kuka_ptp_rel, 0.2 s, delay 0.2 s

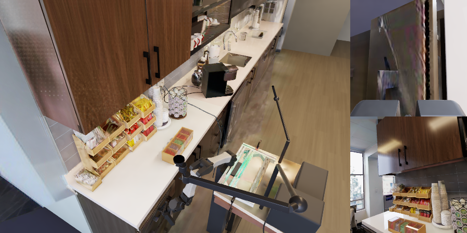R joints 72 163 95 32 30 -52, 287 499 -84, 69 50 -52, 58 5 82, 0. Camera -288 1159 1369, 45 -67 -60, -83 -56 0

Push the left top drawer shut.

PTP_REL {A1 -0.63, A2 0.47, A3 1.09, A4 -0.44, A5 -0.50, A6 -0.41}
